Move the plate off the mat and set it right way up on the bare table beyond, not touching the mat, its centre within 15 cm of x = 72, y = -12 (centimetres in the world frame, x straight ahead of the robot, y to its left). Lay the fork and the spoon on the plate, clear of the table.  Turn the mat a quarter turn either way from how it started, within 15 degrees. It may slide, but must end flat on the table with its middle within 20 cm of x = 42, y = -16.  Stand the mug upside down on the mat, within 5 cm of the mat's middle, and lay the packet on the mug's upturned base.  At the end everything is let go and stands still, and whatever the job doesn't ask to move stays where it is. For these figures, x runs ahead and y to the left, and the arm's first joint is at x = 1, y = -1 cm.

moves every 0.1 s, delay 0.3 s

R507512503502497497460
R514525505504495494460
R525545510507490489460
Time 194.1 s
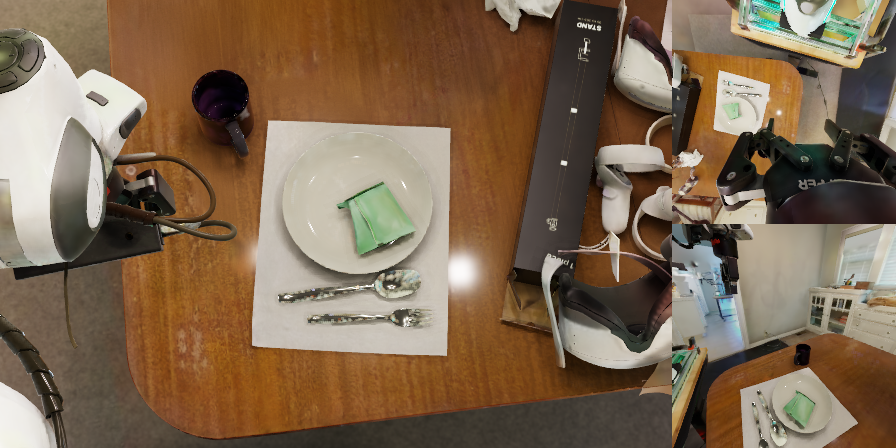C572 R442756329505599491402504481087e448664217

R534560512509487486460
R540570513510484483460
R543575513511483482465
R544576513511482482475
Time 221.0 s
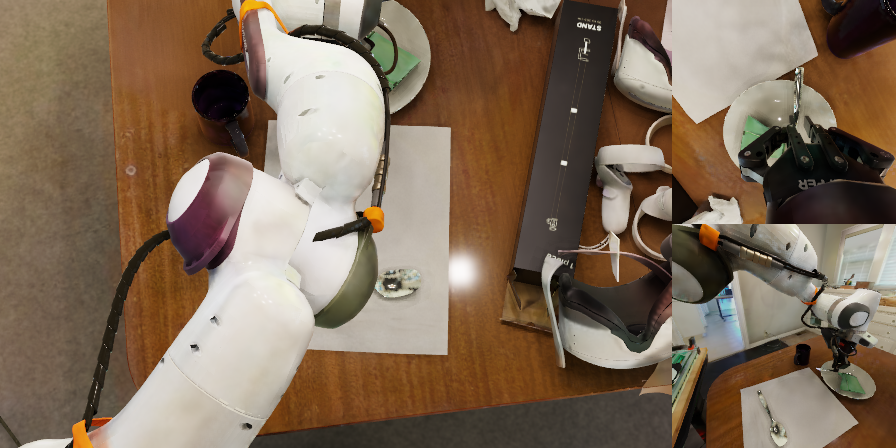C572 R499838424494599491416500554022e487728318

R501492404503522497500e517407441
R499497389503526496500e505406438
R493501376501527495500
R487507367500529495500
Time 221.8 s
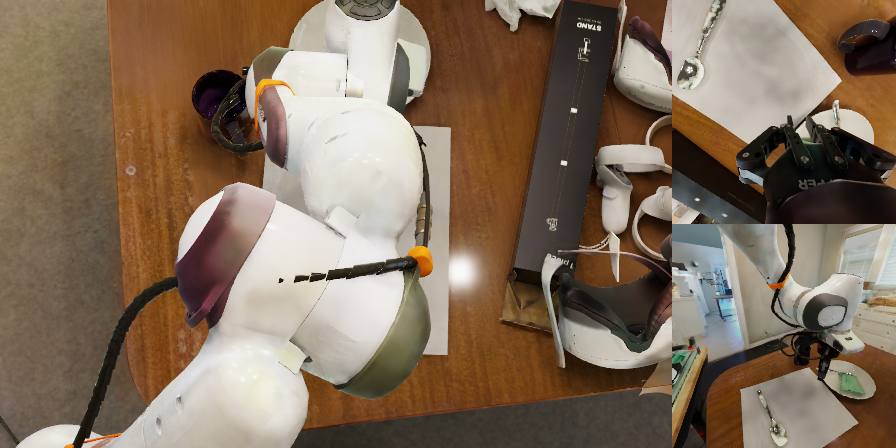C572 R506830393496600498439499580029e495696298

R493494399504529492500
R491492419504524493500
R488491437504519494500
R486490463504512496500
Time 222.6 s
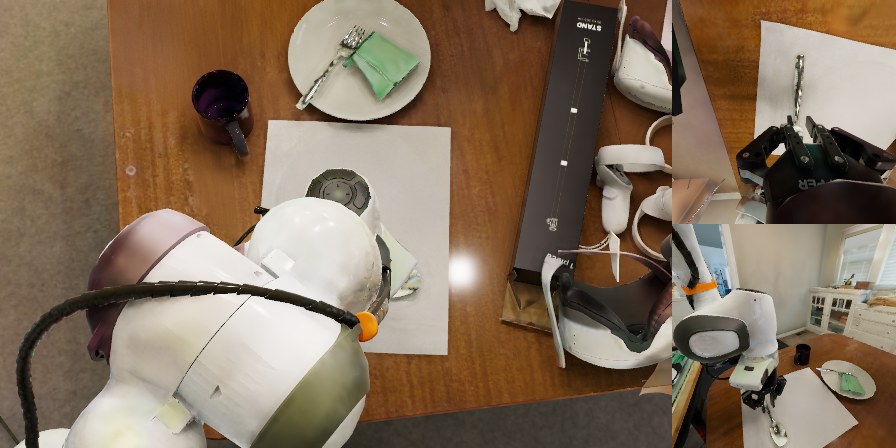C572 R507836336506600498491503600029e482675284

R488495498
R489496498
R493496498
R496497499
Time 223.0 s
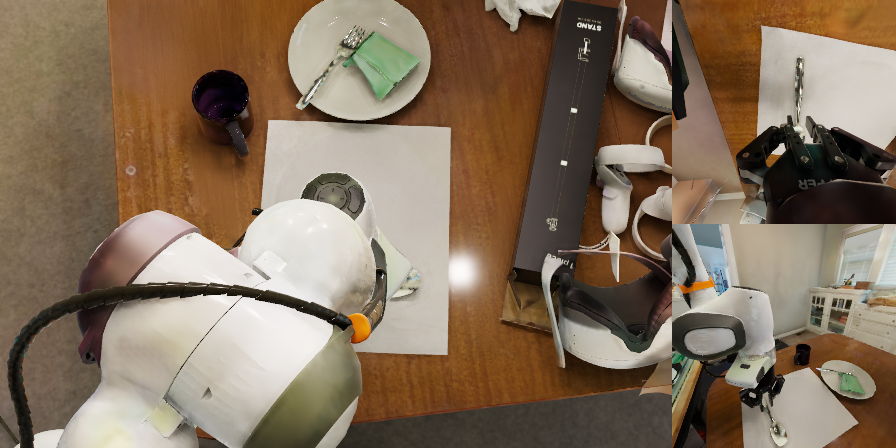C572 R506835335506600499492502600029e481674284

R499498501
hold
hold
hold
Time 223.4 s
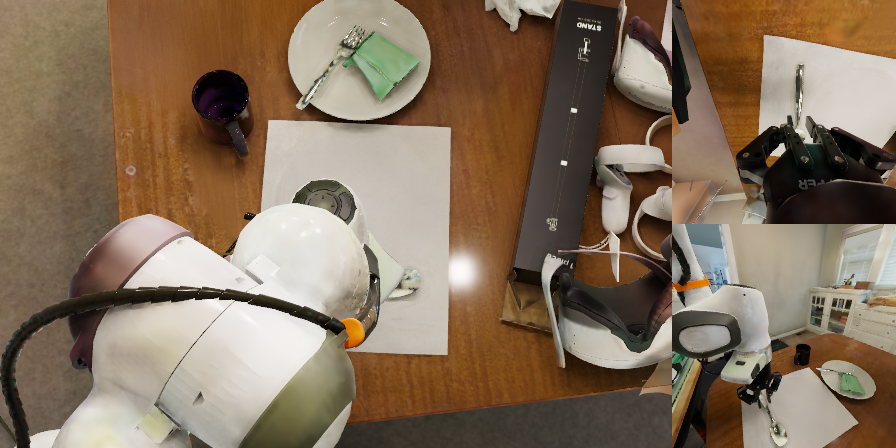C572 R504834335506600500492500600029e480673283

hold
R501502500
R501502500
R501502500
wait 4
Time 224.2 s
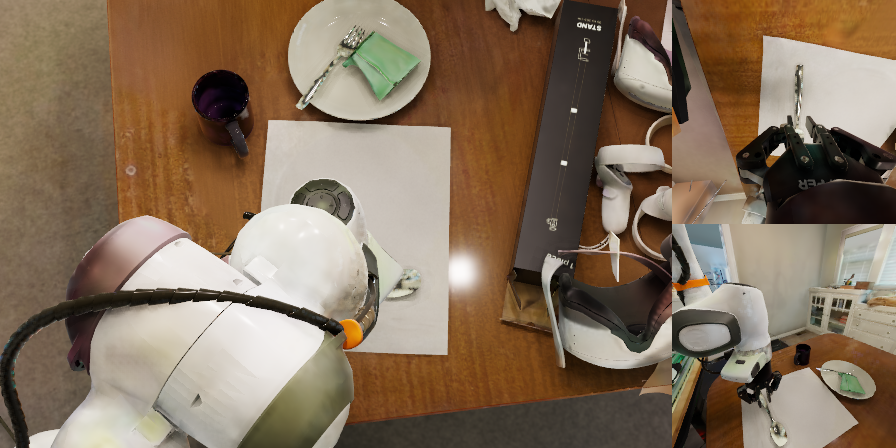C572 R504834335507600501492500600029e479672282

hold
hold
hold
hold
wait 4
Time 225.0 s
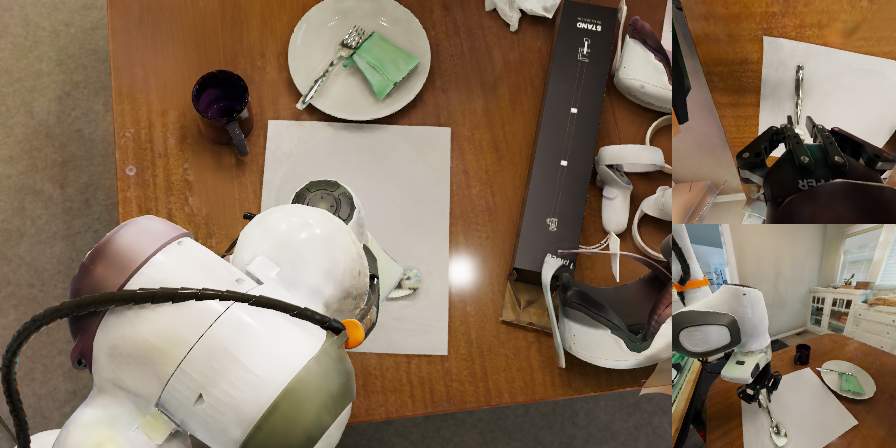C572 R504834335506600501492500600029e480673283

hold
R501511500
R502523501500499499500
R502529502
R501532503
R501527505500499500500
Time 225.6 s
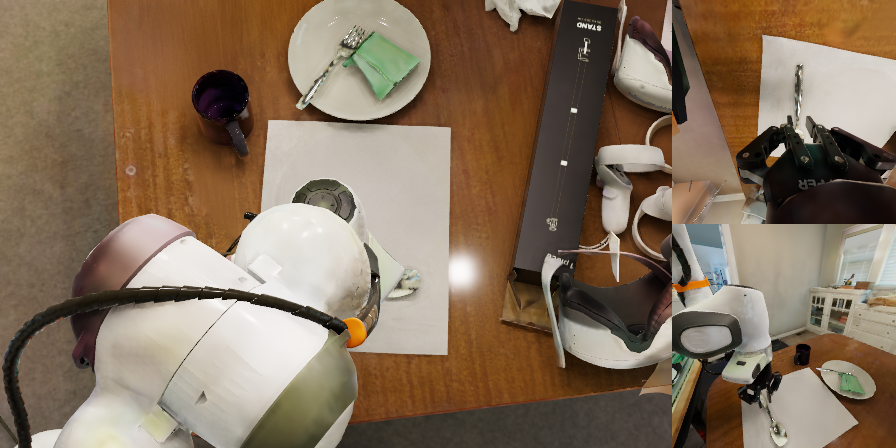C572 R504835335506600501492500600029e480673283

R502522505
R503514505
R503509504
R502505503
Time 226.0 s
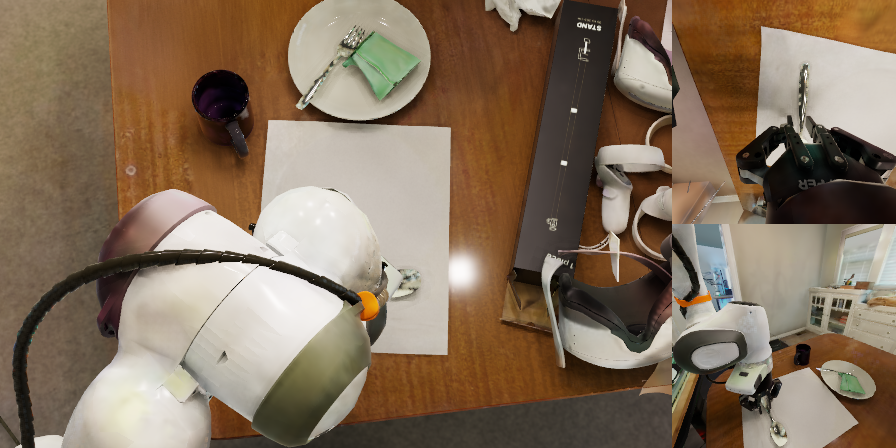C572 R504843334506600499491501600029e483679290

R501502503
R501500503
R501499502
R501499502502500499471
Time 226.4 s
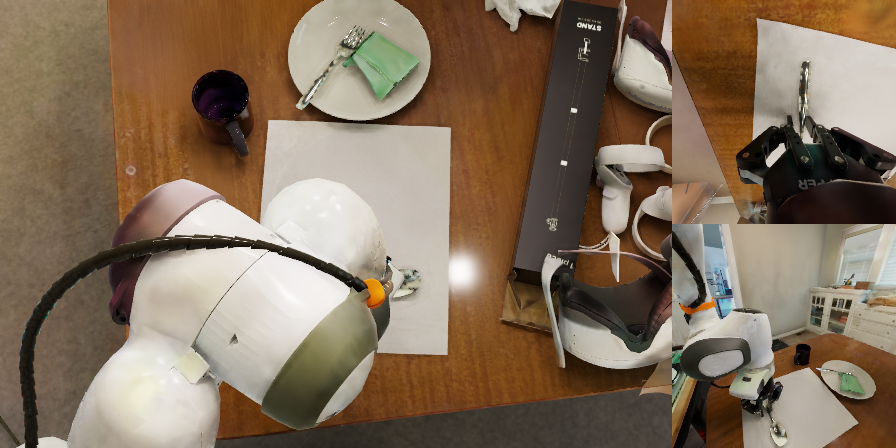C572 R504846335506600499491501600029e484682293

R501499502501500499471
R500500501501500500474
R499500500501500500483
R500500500501500500489
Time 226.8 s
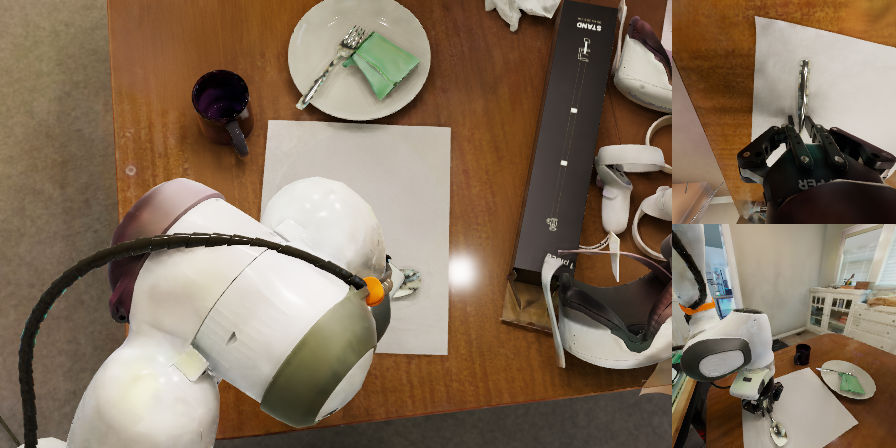C572 R505846335507600500491501600021e484682293

R500500499500500500489
R499500498500500500489
R499500498
R499500498
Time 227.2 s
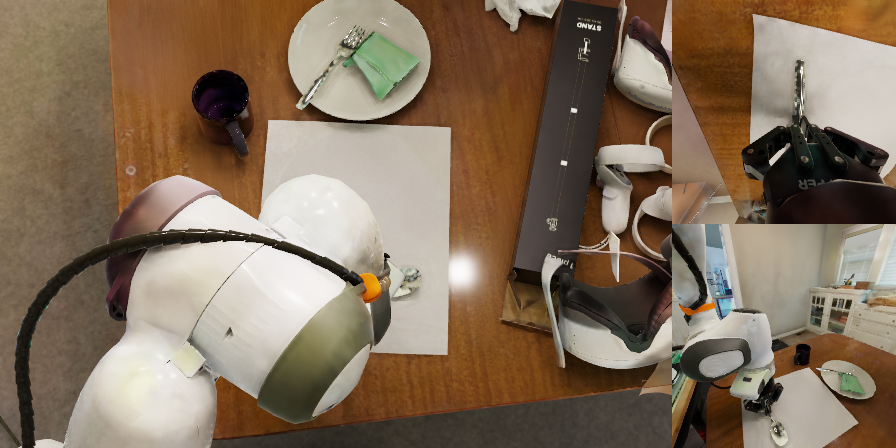C572 R505846336507600501491500600011e483682294

R499500498
R499500498
R499491498
R499483499
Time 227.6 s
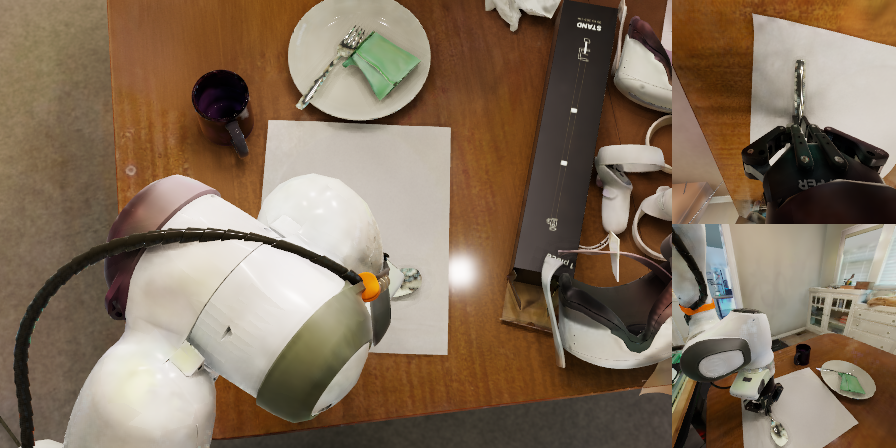C572 R505846336507600501491500600011e483682294

R499470499
R500459498
R503456495
R504458493
R503469491497499499490
R501479491497499499490
